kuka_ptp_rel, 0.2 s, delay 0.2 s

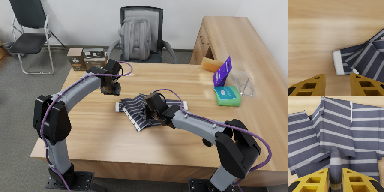R joints 45 101 66 -17 11 37, 340 -32 109, 57 29 -77, 15 -96 -25, 11. L joints -23 113 99 -56 -8 -21, 429 174 139, 36 1 -93, -1 -100 -1, 25. Camera -72 -22 818, 58 3 -81, 6 -100 0

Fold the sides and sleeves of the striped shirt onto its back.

R: PTP_REL {A1 0.07, A2 0.23, A3 0.26, A4 -0.39, A5 0.24, A6 0.16}
R: GRIP(0.0)
L: GRIP(26.0)
